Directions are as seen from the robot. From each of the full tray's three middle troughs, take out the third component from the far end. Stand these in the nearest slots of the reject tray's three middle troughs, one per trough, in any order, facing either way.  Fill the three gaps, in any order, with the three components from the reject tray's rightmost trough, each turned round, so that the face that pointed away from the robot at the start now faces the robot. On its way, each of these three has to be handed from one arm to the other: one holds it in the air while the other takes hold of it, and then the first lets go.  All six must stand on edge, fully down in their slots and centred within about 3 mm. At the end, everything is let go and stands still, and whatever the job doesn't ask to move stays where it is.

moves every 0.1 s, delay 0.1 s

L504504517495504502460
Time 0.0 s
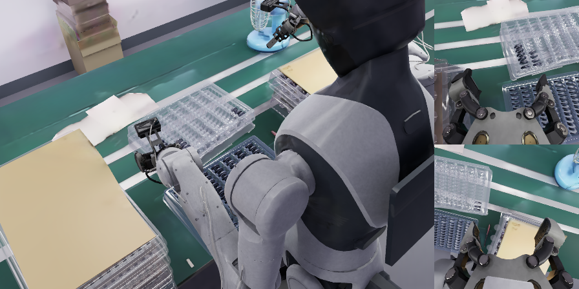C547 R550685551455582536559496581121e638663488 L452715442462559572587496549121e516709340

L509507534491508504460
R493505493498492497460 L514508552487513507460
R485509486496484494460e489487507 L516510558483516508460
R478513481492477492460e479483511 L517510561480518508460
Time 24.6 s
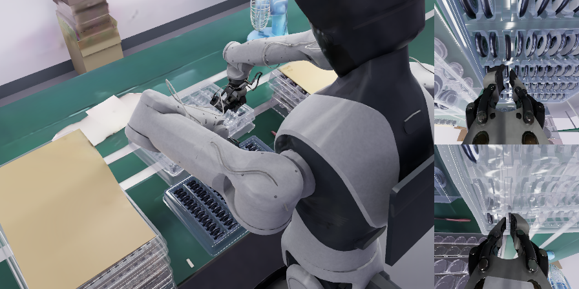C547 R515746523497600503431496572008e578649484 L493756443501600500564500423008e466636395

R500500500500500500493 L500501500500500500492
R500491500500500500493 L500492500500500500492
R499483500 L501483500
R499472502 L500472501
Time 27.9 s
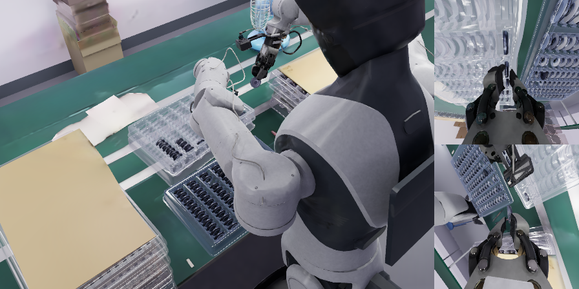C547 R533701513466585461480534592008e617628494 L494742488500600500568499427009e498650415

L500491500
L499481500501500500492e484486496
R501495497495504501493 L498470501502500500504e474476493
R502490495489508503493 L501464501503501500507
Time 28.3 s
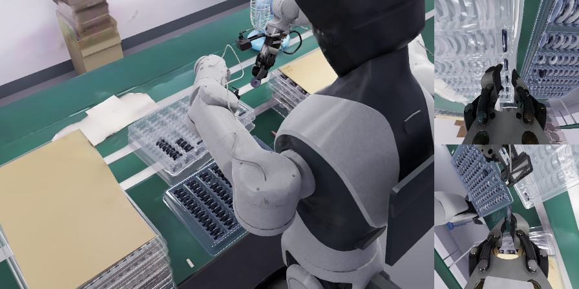C547 R533700512464584459482537591008e618629494 L494736488500600500568500427017e493645414

R503486494484510504493e512510501 L508464502512506502507
R503492497490506502493 L508475501513507502500
R502491497490507502493 L514471496517511503500
R502485492484510503493 L519465499525514504500
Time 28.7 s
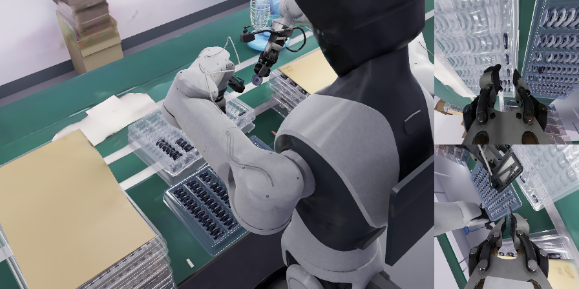C547 R534696510457575450489550586008e622631494 L498725489498599516563514423023e482633408

R504483493482512504493 L523461497528517504500
R504484493482512504493 L523463496528516504500
R504483492481512504493 L524464495528516504500
R504484492482512504493 L524465495528516504500
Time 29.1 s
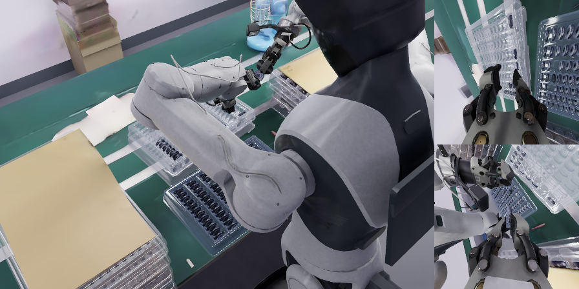C547 R535687507442556440500573568008e629634493 L508708490501580559541554426023e469620395

R505484492482512504493 L523466495528516505500
R504483492481512504493 L523467494528515505500
R504483492481512504493 L523467494528515504500
R504484492482511504493 L523468495527515504500
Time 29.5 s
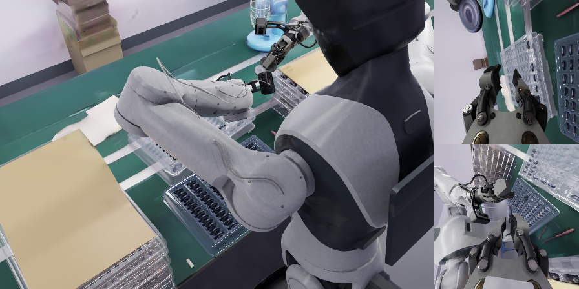C547 R536680503429536439506589546008e637637492 L518693490514548587522584450023e464618388

R505483491482511504493 L522468496527515505500
R505483492481512504493 L522468496528515505500
R505483492481512504493 L522469496527515504500
R504486492484511503493 L521473496525514504500
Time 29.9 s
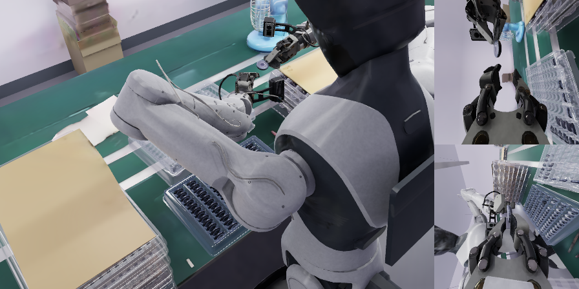C547 R537673501418516445506598519008e647639488 L528677489532510594509599486023e464619388

R504487492486509503493 L519474497524512504500
R503492495492505502493 L510488498512506503500e495517499
R502498499 Le492513494
L497499501
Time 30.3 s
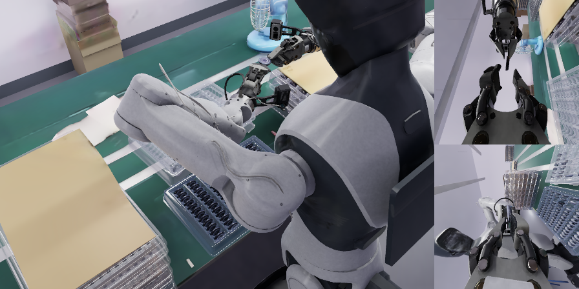C547 R538669499413507451505600507008e653641485 L533671488542493590504600506023e464622389

hold
hold
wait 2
L503499507
L506498515
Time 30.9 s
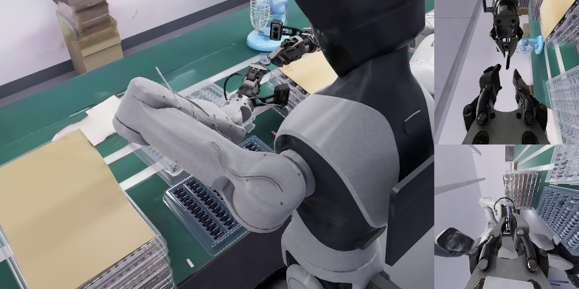C547 R538670499413507451505600506008e653641485 L533671488542493591504600506023e463624389

L510498518e502514507
L510499517e501517506
L506499513
L505499509
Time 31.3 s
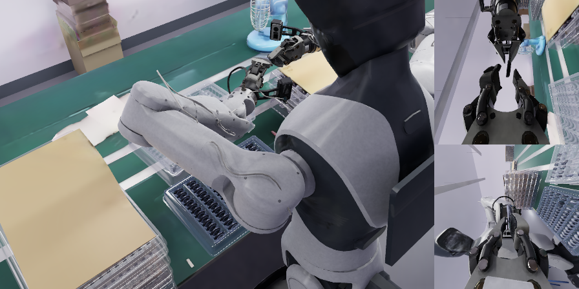C547 R538670499413507451505600506008e653641485 L536670495542493591504600506023e464628391

L503500504500501500476
L502500502500501500476e498508498
L501501501500500500487e497508498
L500500501500500499492
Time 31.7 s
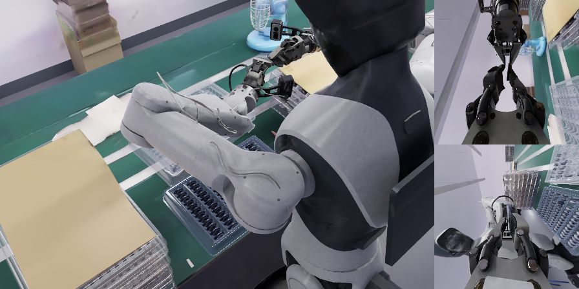C547 R538670499413507451505600506008e653641485 L537670497543493590504600506009e464630392

L500500500500500500492
L500500500500500500492
hold
R500500499500499500514
R500500499500499500512
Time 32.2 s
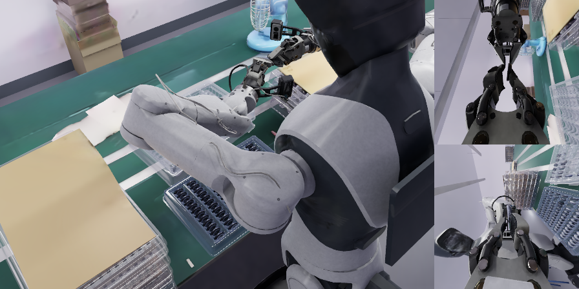C547 R538670499413507451505600506009e653641485 L537670497543492590505600506008e464630392

R514500508501499500509 L493505488497498500492
R529501518502499500500 L486509475495497500492
R519516521512492498494 L481523471486494499492
R501529515522483497494 L478534473478490497492e486496476
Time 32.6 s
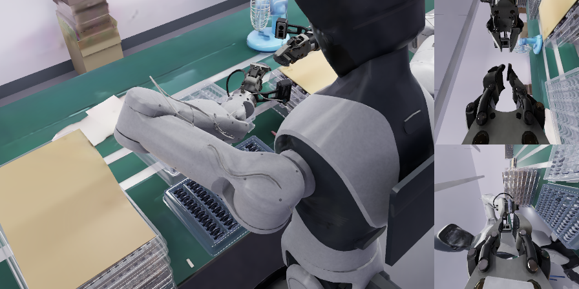C547 R545671502415510448505599511018e652641485 L533674491539499592505600499008e461629387

R487537508525479495495 L478537473476488497492e489497479
R484538507525479495500 L478537474476487496492
R484538506525479495500 L479537474475488496492
R483538506525479495500 L479537474475488497492
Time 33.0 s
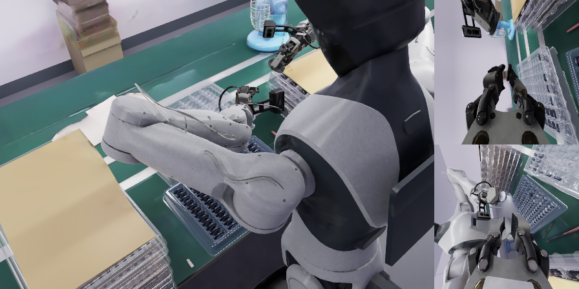C547 R542685506434535434501589546013e634639492 L524691480523531592513593465008e457628380

R484537505525479495500 L478535475475487497492
R484537505524479495500 L479536475475487497492
R485537506524479494500 L478536476476488497492
R485538506525479494500 L478537476475488497492
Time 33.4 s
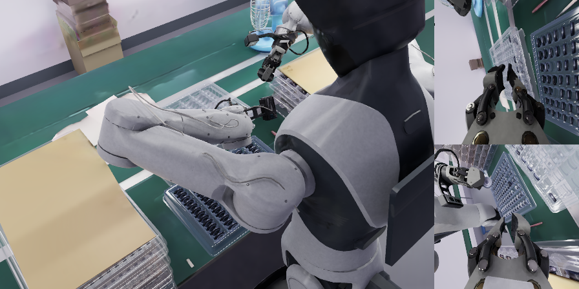C547 R536702509461567437486563576013e614638495 L514709467509567574527570434008e456627377

R485537505525479495500 L476537476475487497492
R485536505525478495500 L478537477476487497492
R485535505525478496500 L479538476475487497492
R484535502523479496500 L479538476475488497492
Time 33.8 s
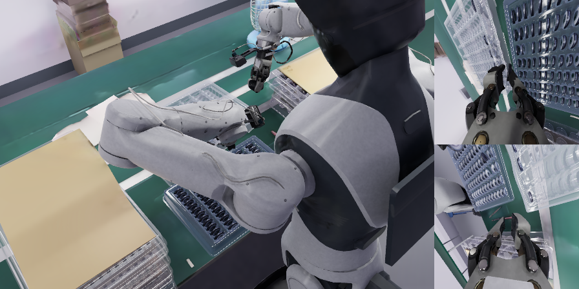C547 R532716513481588456466536587013e603638494 L505723457501587549542544421008e456628378

R484535501522479496500 L478538477475488498492
R484536503524478496500 L477539476475487498492
R485533502522480496500 L480536478477488498492
R487531500519482496500 L482532480479490498492
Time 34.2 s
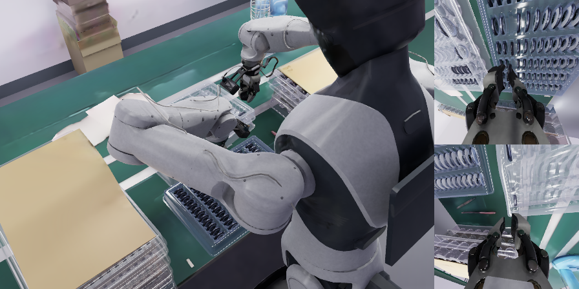C547 R525732516497599490439506579013e595642492 L496740446500600510560508420008e459633384

R492518498510490498500 L491518490489495499492
R498508495502497499500 L496507498498498500492
hold
hold
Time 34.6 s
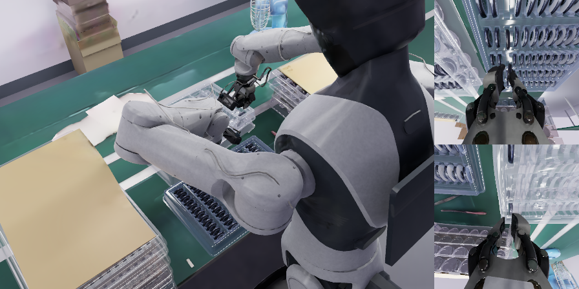C547 R523737515499600499432500574013e592645491 L493744443501600500563500423008e460637387

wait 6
R500504503 L500506499
R501508506 L501512499
R500511504 L501516499
R500511501 L501517500
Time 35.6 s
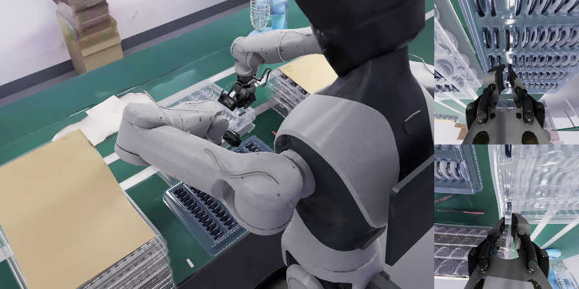C547 R524740518500600500433500574013e592646491 L493748443501600501564500423008e460639387

R499511499 L500515500
R499510499 L501513500
R499508498e495498498 L501510501
R499506498e495496498 L501509500
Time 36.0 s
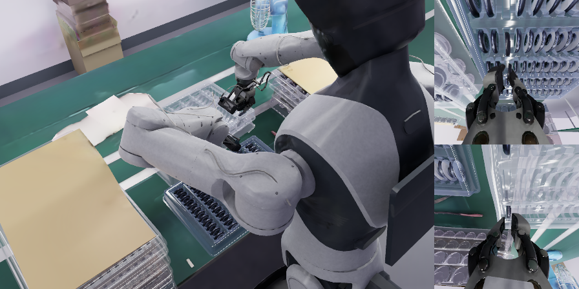C547 R524744517499600499433500574013e591648490 L493753443500600500564500423008e461642388

R500503501 L501507500
R499502501 L501505500
L501502500
hold
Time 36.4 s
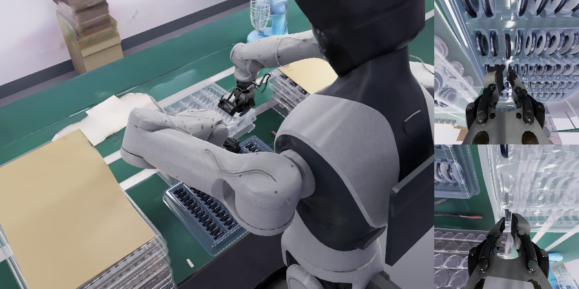C547 R523745517499600499432500574012e589648490 L493755443500600500564500423008e462643389

R501502500500499500488 L501501500499500500514
R501502500500499500488
R501501499500500500493
R501501499500500500493e498496499 L501500501500501500495
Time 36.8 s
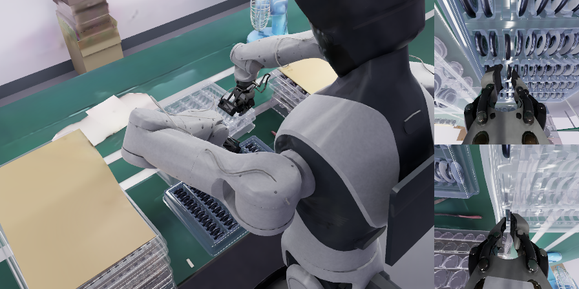C547 R523745518499600500432500573008e589647490 L493756443500600500564500423017e462643389

R500491501500500500493e498489500 L501492501500501500495
R500482502 L500483500
R498467503 L499474501
R498459502 L499469502
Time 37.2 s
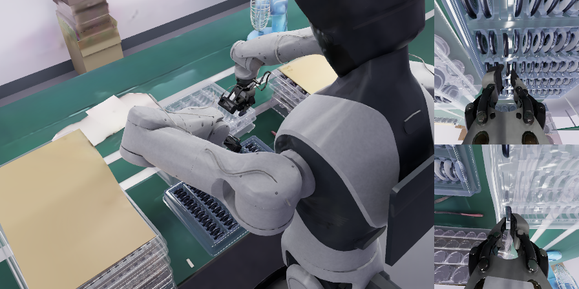C547 R524741517500600499432500573008e590643490 L494752442500600499563499422013e461641388

R500452500496510504493 L507463511510504501511
R502449496491520506493 L513458519519508502511
R506454496485525508493 L519457522524512502508
R508461493479526510493 L521458525526513503500
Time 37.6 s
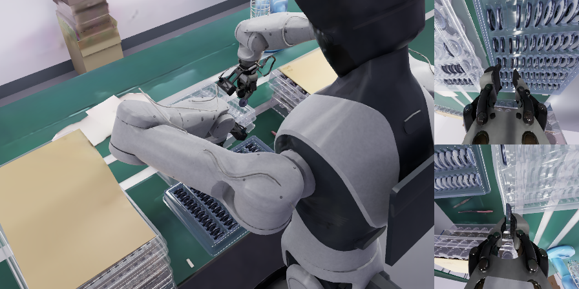C547 R524721514491599486451508587008e598634492 L498735449499597522555519419023e458632382

R511466493476525510493 L523458524526514503500
R510466494475524510493 L523458524526514503500
R510466494475523510493 L522458524527513503500
R510466494475522510493e539510504 L522459523526513503500
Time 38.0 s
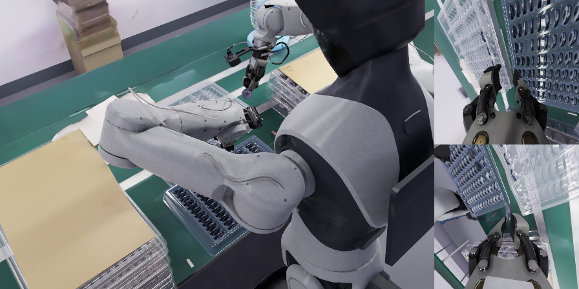C547 R527709510472588461477533591008e609633494 L506720459502584554539550423024e456627377

R510466492474521510493e541512502 L522460522526513503500
R510467490473521511493 L521460523526513503500
R512468491473520509493 L521462522526513503500
R512467491473519509493 L520461523526513503500
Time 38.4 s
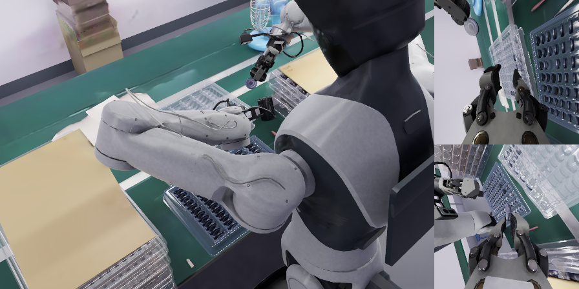C547 R530695506446563444497565576008e624636494 L516702470512556582523579443024e455626375

R511468491473517507493 L521463522525513504500
R511468491472516507493 L521462523525512504500e506501513
R511467490471516506493 L522462523526513503500
R512468491471516505493 L522463524526513504500
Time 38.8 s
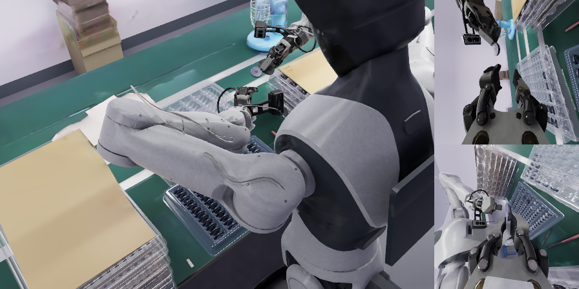C547 R535680502424529441505592538008e641640491 L526682480530517594509597479024e457627379

R511470491474515504493 L518468522523511503500
R510472492476515504493 L517470520521510503500
R507483495486509503493 L509483512512505502500
R504495498497502501493 L502496505503501501500
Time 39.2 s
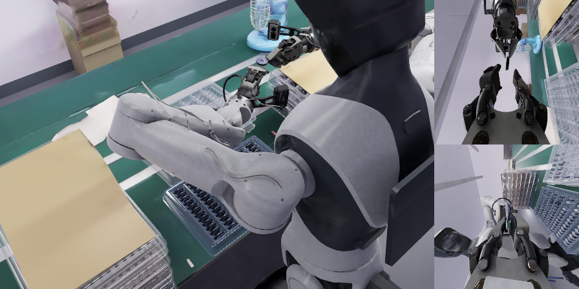C547 R538670499413507451505600506008e652642486 L533671488542493590504600506024e459630384

hold
R500498500
R500498500
R500498500
R500498500
R500498500
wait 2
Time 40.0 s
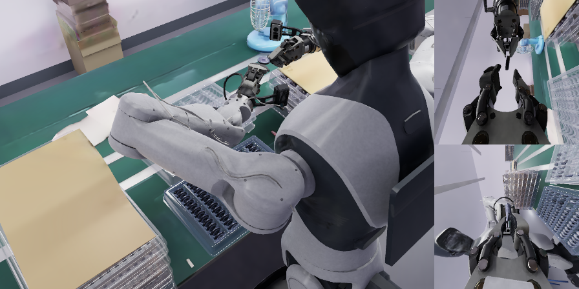C547 R538670499413507451505600507008e653643485 L533671488542493590504600506024e460630385

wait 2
L503499507
L506499514
L508498517
L507499516
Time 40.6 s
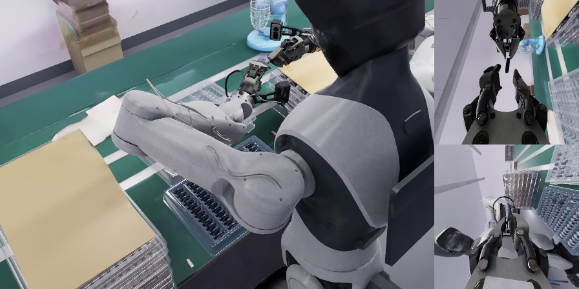C547 R538670499413507451505600507008e653643485 L535671492542493590504600506024e461631388

L505499512e503508506
L503500508e501508503
L501500504500500499476
L501500502500500499476
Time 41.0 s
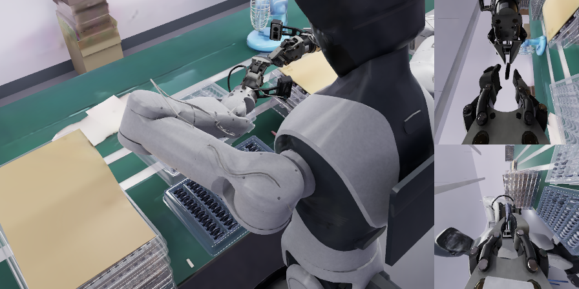C547 R538670499413507451505600507008e653643485 L536670496542493590504600506013e462632390

L501500501500500500487
L500500500500500500492
L500500500500500500492
L500500500500500500492
R499500500499500500514
R500500500499500500512
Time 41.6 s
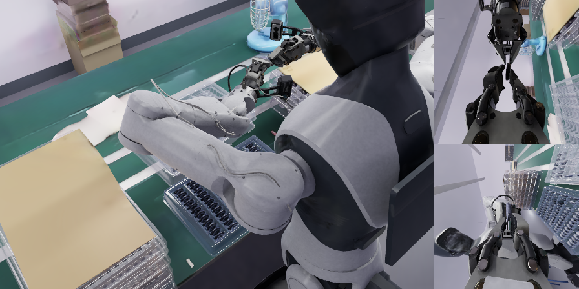C547 R538670499413507451504600506010e654643485 L536670496542492590504600506009e462632389

R511499506500500500510 L493507487496498499492
R523499514 L487514473492496499492
R523503521509501496540 L484529473482491498492
R517508522517501493540 L485540479474488497492
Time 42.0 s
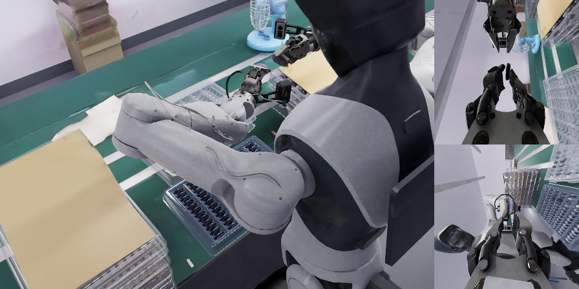C547 R545671502414512450507599511032e655642484 L532677489535505593506600492008e460631386

R508507519522500492540 L489542481473487496492
R503509517523500491521 L489540482473486496492
R500508516524500491510 L490540482472487496492
R499509514524499491500 L491539483473487497492
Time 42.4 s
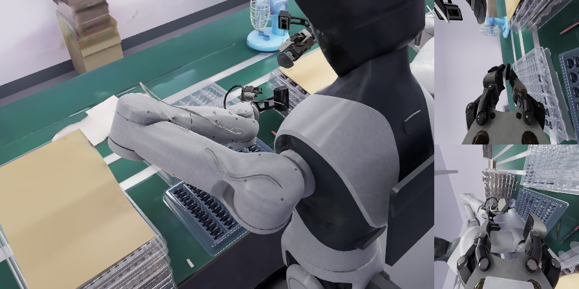C547 R547676510418540459521588543072e656640483 L527696481518543588517587454008e459630385

R498509513524499491500 L490539483474487497492
R498509513524499490500 L491541483473487496492
R499508512525499490500 L489541484473486496492
R499508512525499491500 L490541485473486497492
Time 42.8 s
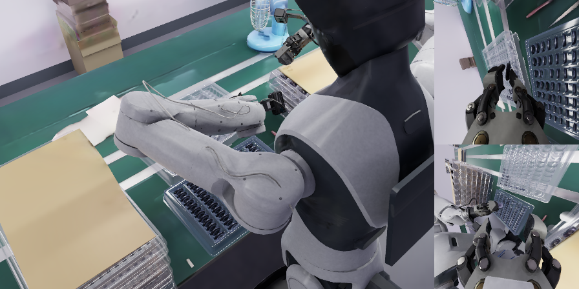C547 R547682516427564477532562571073e656637483 L522714473505575566532561428008e462632389

R499509512524499491500 L490541484473486497492
R500511512523499490500 L490541484473486496492
R499511511523498490500 L489542484473486497492
R499511511524498490500e498502502 L488543484472486497492
